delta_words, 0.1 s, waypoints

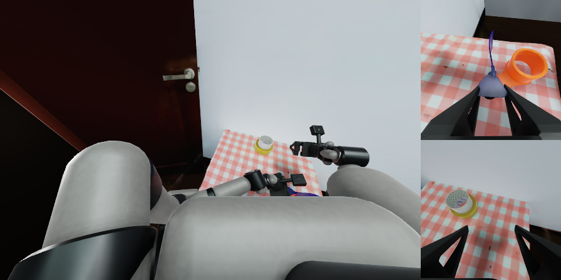R 470 465 397, 6 68 73, 100 0 -8, 89. L 352 555 202, 76 64 -12, -16 0 -99, 43. Base. Camera 623, 0 72 69, 100 0 0

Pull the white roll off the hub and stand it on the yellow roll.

R left 3 up 4 away 1 tipaway 0 open 1 L right 3 down 20 near 5 ccw 1 close 18 B500500500
